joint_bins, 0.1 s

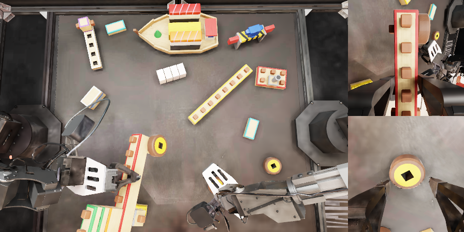R joints 24 16 21 -1 52 -16, -148 -120 25, -1 2 -100, 77 64 1, 58. L joints -24 -22 36 25 41 -126, -97 117 215, -3 -66 -75, 1 -75 66, 31. Camera -29 15 697, 13 0 -99, -1 -100 0

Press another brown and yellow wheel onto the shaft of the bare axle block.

128 130 125 128 129 128 255 128 128 128 128 128 128 0
